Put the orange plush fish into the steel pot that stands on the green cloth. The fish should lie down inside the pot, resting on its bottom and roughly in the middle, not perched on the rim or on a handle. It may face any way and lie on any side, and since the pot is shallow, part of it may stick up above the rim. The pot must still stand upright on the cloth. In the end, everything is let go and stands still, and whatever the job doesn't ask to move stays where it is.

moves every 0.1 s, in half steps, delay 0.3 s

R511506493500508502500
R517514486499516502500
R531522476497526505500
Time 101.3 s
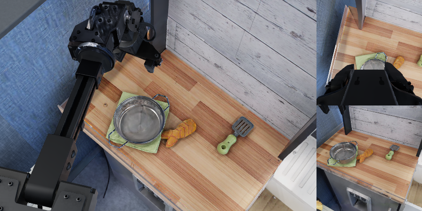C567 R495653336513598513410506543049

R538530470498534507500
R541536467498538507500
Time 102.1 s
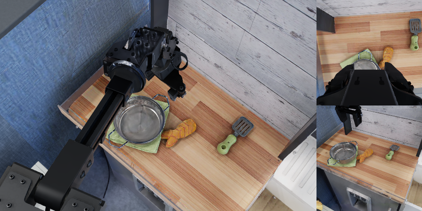C567 R507662328510599508432501573049

R533552474496536507500
R520534481495524505500
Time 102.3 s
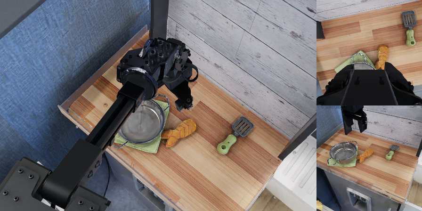C567 R511666325508600506442500581049

R511532487495520505500
R510536489498520507500
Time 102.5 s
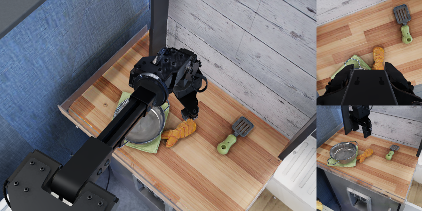C567 R514670323506600505453499588049

R508532490498518507500
R506530490497516505500
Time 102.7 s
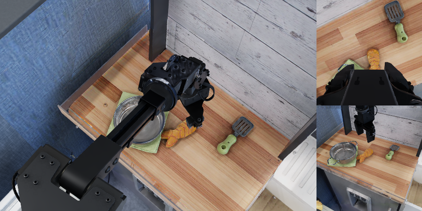C567 R516673321505600503460499592049

R501526496499512502500
R499524496497510503500
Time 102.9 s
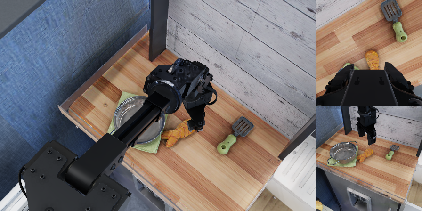C567 R518676320503600502466499594049

R497520497497508503500
R497520497
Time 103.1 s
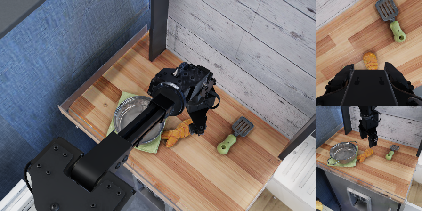C567 R518678320502600502471499596049

R498520499
R496520499
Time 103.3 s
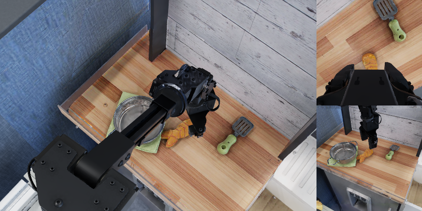C567 R519680320502600501474499596049

R496518499
R496512499
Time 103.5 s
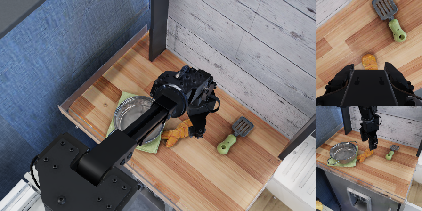C567 R519681320501600501475499597049

R498508499
R498506499
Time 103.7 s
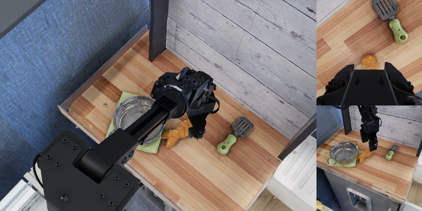C567 R519682320501600501475499597049

R496506499
R496506499
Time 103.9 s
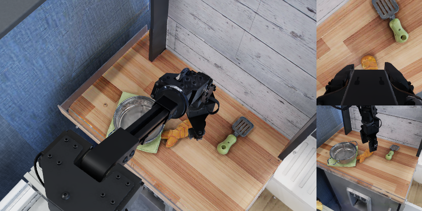C567 R519683320501600501475499597049

R496506499
R498504499
hold
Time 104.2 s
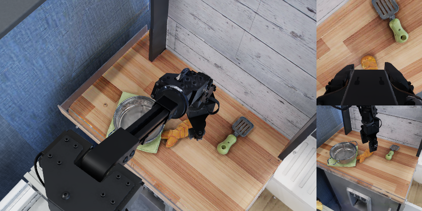C567 R519683320501600501475499597049

hold
hold
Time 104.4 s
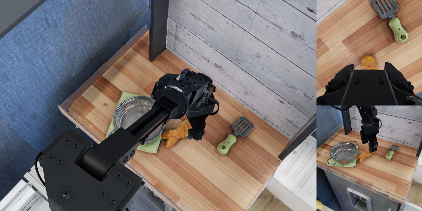C567 R519683319501600501475500597049

R498508499502492500500
R494514493500484500500
R494522491498476500500
R497524495500474500500
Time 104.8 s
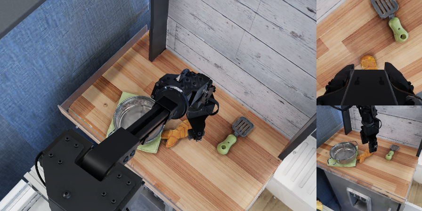C567 R518684319501600501476499597049

R497524495500478500500
R498512499500488502500
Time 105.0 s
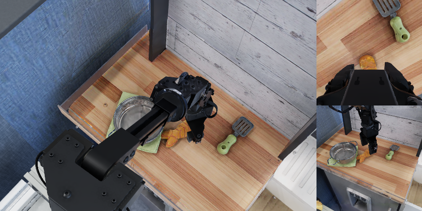C567 R518686319501600501470499595049

R498510499
R500512500
